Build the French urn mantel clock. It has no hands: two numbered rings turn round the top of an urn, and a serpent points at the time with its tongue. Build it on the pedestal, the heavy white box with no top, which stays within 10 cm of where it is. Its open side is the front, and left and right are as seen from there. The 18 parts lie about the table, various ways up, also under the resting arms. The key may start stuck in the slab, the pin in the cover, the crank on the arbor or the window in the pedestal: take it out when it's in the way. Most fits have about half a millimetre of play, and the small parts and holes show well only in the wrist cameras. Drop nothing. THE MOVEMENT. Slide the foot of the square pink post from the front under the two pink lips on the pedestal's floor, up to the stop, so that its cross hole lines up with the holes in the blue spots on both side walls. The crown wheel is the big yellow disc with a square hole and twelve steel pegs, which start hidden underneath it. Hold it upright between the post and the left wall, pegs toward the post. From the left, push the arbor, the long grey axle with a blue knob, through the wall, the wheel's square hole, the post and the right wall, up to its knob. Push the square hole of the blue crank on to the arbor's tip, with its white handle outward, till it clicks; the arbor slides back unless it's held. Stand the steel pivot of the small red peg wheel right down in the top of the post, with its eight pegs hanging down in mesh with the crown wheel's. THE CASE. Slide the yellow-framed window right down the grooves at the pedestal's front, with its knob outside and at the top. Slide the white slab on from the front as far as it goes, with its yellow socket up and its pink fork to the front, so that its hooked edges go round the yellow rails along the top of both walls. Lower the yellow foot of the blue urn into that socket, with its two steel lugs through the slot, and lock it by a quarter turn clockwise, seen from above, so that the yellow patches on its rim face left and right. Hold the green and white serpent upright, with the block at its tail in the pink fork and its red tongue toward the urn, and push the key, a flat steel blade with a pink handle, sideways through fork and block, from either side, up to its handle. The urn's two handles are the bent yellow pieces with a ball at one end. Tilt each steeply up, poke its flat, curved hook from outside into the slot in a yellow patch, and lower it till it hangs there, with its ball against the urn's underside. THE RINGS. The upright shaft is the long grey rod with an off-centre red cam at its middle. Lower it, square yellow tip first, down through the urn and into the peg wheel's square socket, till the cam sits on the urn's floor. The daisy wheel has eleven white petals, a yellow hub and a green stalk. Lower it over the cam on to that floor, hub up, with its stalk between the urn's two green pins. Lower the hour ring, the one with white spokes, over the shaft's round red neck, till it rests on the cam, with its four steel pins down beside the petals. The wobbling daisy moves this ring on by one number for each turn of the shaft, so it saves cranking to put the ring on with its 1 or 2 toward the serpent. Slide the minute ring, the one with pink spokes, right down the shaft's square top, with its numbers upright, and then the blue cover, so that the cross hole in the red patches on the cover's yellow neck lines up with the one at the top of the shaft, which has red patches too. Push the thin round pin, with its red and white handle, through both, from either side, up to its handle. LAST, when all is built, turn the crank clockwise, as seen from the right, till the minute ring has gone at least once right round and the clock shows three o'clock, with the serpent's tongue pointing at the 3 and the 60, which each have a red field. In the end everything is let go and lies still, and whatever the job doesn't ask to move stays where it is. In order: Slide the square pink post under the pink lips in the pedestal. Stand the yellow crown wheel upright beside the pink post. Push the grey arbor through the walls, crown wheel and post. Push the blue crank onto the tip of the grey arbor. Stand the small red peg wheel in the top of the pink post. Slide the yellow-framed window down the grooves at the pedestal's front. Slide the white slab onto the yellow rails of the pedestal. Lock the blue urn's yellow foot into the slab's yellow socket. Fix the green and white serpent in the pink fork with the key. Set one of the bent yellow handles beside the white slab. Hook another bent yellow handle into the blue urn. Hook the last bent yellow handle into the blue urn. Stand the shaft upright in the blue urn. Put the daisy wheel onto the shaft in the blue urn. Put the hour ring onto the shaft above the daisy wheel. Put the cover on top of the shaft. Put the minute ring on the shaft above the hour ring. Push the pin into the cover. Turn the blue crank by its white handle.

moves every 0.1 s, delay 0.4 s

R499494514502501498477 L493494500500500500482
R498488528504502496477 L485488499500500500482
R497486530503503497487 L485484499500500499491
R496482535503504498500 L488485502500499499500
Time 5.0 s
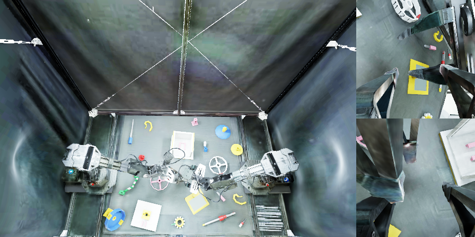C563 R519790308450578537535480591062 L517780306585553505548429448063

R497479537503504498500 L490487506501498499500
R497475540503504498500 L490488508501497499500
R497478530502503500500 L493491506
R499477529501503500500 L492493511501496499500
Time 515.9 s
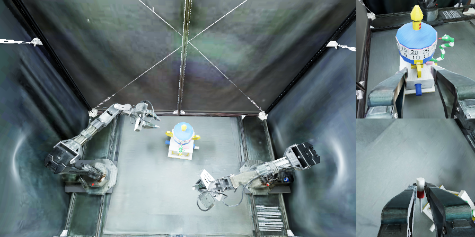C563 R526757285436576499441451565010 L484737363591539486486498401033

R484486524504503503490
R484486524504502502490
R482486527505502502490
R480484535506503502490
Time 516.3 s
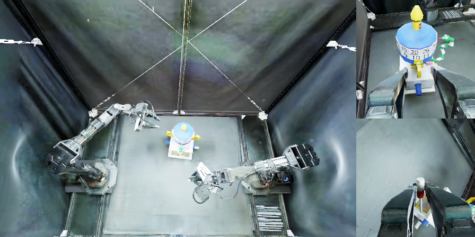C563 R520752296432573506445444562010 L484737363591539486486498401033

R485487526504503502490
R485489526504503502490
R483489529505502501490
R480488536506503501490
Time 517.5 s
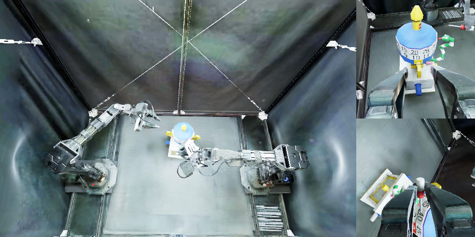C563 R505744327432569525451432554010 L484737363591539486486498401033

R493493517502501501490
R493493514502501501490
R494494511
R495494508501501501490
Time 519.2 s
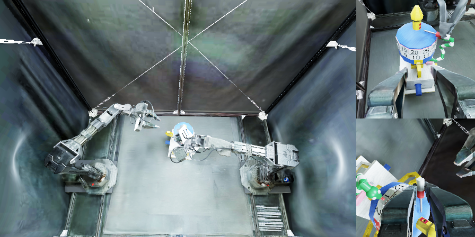C563 R500742344434568534452428551010 L484737363591539486486498401033

hold
hold
hold
hold
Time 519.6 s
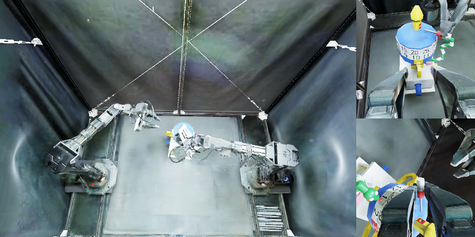C563 R499741344434567534453428551010 L484737363591539486486498401033

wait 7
R501501501504503500490
R502501503507505501490
R503502502509505501490
R503504498510504501490
R503503499510504501490
R504501500511504501490
R504500499508502501490
R503501497504500500490
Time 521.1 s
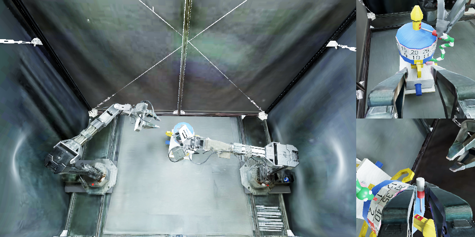C563 R499741346435564542458424550010 L484737363591539486486498401033

R502500497
R502499497
R502499496
R502499497
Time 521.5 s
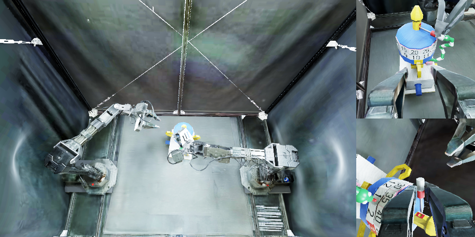C563 R500742348437557552463418544010 L484737363591539486486498401033

R502499497
R501498497
R501499499
hold
hold
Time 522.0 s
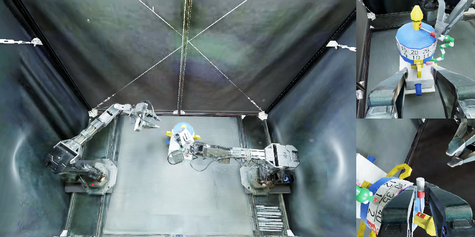C563 R500742347437557553462418543010 L484737363591539486486498401033

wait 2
R500499500
R501499500
R502500501
R502500501
R502500502500499500490
R502500502
R503501503
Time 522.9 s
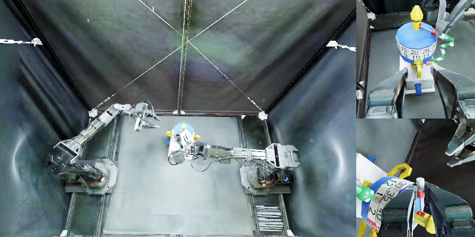C563 R501742347436557552462418543010 L484737363591539486486498401033

R504501505
R504501506
R503500505
R503501506
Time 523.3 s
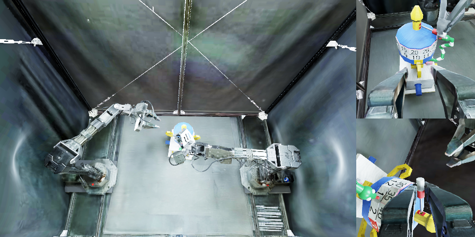C563 R501741346435556551462418542010 L484737363591539486486498401033

R503500506
R504500506500500500490
R504500507
R504500506
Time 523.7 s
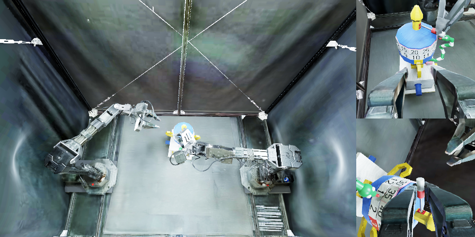C563 R502741346435556551462418542010 L484737363591539486486498401033

R504501506
R503501506
R503501506
R502500505
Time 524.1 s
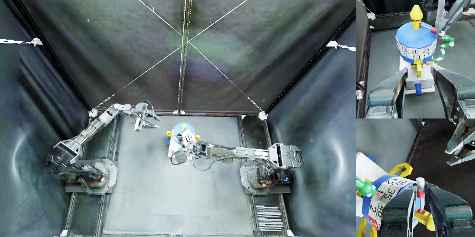C563 R502741347434556550462418543010 L484737363591539486486498401033

R502500504
R502501505
R502501504
R502500504
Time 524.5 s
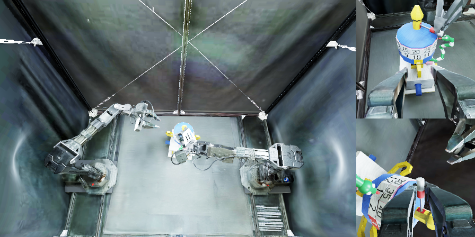C563 R503741347435556551462418543010 L484737363591539486486498401033

R501500502
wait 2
R501500501500499500507
R501500502
R502501503
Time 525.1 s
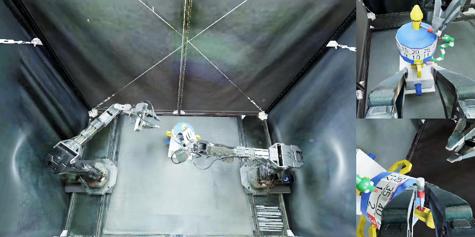C563 R503741348435556551462418543010 L484737363591539486486498401033

R503500503
R503500503
R502500502
R502500502
R502500502
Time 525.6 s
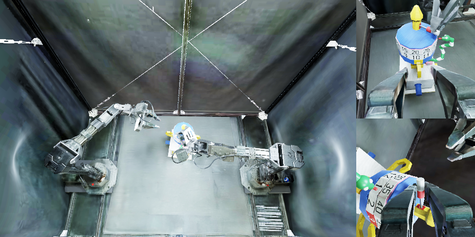C563 R504742349435556551462418542010 L484737363591539486486498401033

R503500502
R503499502
R503500503
R502500502
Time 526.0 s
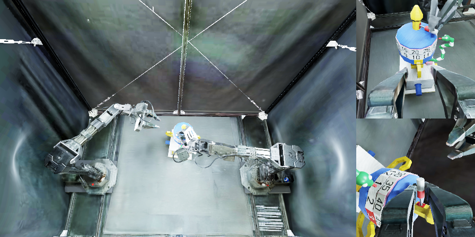C563 R505741350435556551462418542010 L484737363591539486486498401033

R502500502
R502500502
R502499503
R502500503
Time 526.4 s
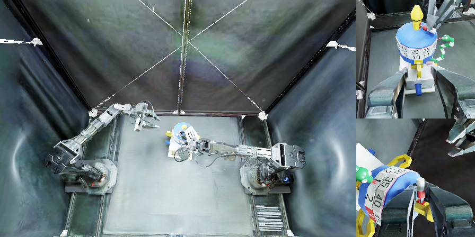C563 R506742350435557550462418542010 L484737363591539486486498401033

R502500503
R502500503
R502500502
hold
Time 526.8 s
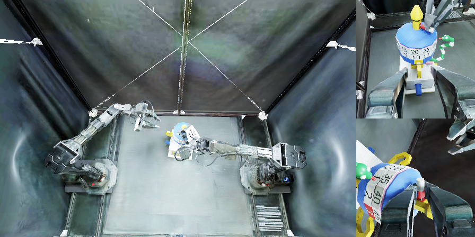C563 R507742351435557550462418542010 L484737363591539486486498401033

hold
hold
hold
R500500500500500500514
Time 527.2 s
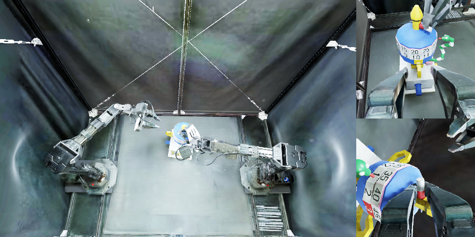C563 R507741352435556550462418542010 L484737363591539486486498401033

R500500500499500500506
hold
R499503500
R499503500
hold
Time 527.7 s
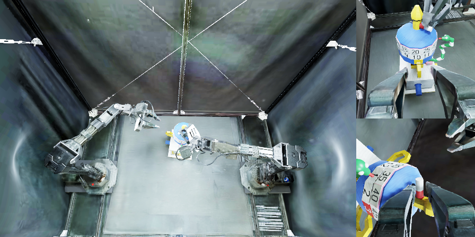C563 R507741352434556550462418542016 L484737363591539486486498401033

R499502500
R502499498
R505496494
R507492490
R508489487
R510483481
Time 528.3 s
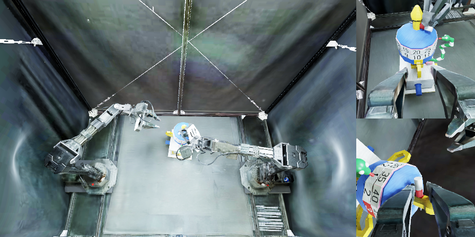C563 R508741352434556550462418543016 L484737363591539486486498401033

R510479475
R507484480
R503489487
R501493494
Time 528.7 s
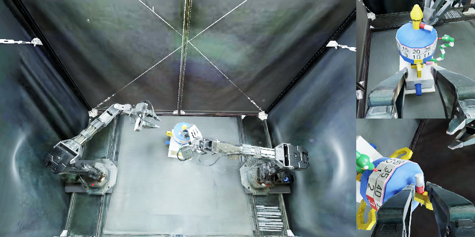C563 R510740350436558551461419543016 L484737363591539486486498401033

R500494497
R500493497
R500494497
R500495497
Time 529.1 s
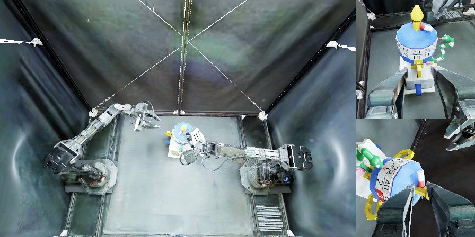C563 R512737345436558550460419543016 L484737363591539486486498401033

R499497497
R499498498
hold
hold
hold
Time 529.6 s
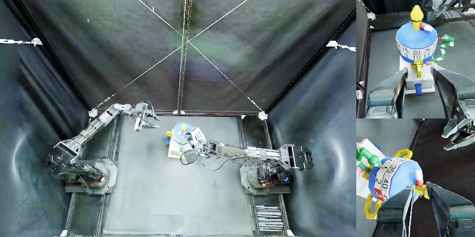C563 R513735345435557550462418543016 L484737363591539486486498401033

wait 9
R507486501501501503518 L502514502500500500467
R513473502501501506518 L504527504500501500467
R514473502501501506510 L504528504500501500482
R517474504501502507500 L504532503
R520473507501502508500 L505537502
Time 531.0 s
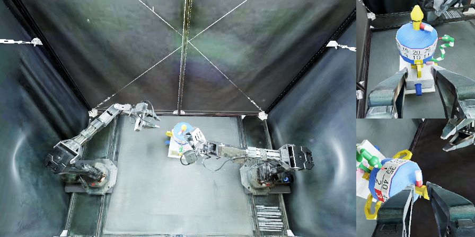C563 R513734345435557550462418543020 L484737363591539486486498401026

R523471509500503509500 L504541502
R519491521499505509500 L502542501499499501500
R515510531498506509500 L501544499
R513521536497507509500 L501543498
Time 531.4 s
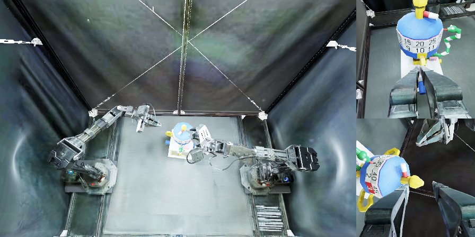C563 R517723345430550551470414542033 L485746365591538486485500401000

R511528535496506507500 L499541495499499502500
R510534532496505505500 L498541494499499503500
R509538530495505505500 L497542493500499503500
R511540528494505505500 L495543491500500504500
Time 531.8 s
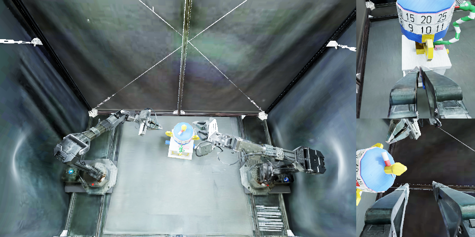C563 R523718352426540554484412544033 L486760367591539487486500401000

R512542526494504504500 L494542489500500504500
R513543525493503503500 L493542488499500504500
R514546523492503503500 L491542486499500505500
R516547521491503504500 L490540485500500506500
